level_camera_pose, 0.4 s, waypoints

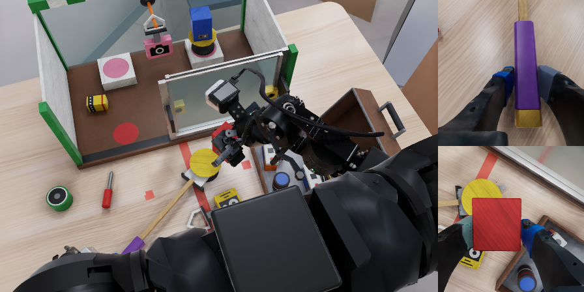R 18 660 377, -37 87 34, 68 0 73, 40. L -183 763 170, 52 54 66, 79 0 -61, 20. Camera 787, 0 88 48, 100 0 0
R505665344463587534568500573040 L454691292552554566579500439020

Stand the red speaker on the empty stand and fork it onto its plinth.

R497666343461586531563500578028 L454691292552554566579500439007
